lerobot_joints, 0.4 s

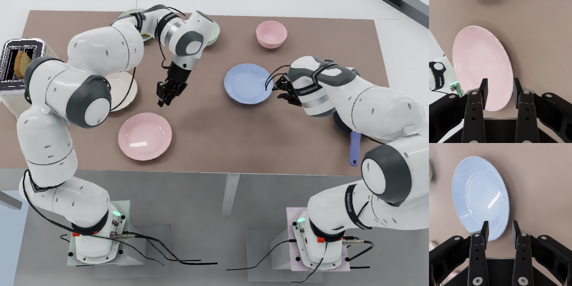R joints 16 -16 0 -156 72 159 -9, 456 -246 95, 39 49 -78, -48 -62 -63, 36. L joints -20 20 -20 -103 11 83 -85, 393 177 95, -45 43 -78, 54 -57 -62, 35. Camera -254 -12 1130, 43 0 -90, 3 -100 1
{"right_j1.pos": 16.0, "right_j2.pos": -15.8, "right_j3.pos": 0.5, "right_j4.pos": -155.7, "right_j5.pos": 72.2, "right_j6.pos": 158.9, "right_j7.pos": -8.9, "right_grip.pos": 41, "left_j1.pos": -20.4, "left_j2.pos": 19.9, "left_j3.pos": -19.8, "left_j4.pos": -102.9, "left_j5.pos": 10.7, "left_j6.pos": 83.3, "left_j7.pos": -84.5, "left_grip.pos": 40}

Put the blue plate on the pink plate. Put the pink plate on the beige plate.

{"right_j1.pos": 18.2, "right_j2.pos": -12.3, "right_j3.pos": -0.6, "right_j4.pos": -154.7, "right_j5.pos": 85.0, "right_j6.pos": 160.7, "right_j7.pos": -19.4, "right_grip.pos": 41, "left_j1.pos": -21.5, "left_j2.pos": 23.8, "left_j3.pos": -19.7, "left_j4.pos": -100.5, "left_j5.pos": 10.0, "left_j6.pos": 81.8, "left_j7.pos": -89.4, "left_grip.pos": 41}
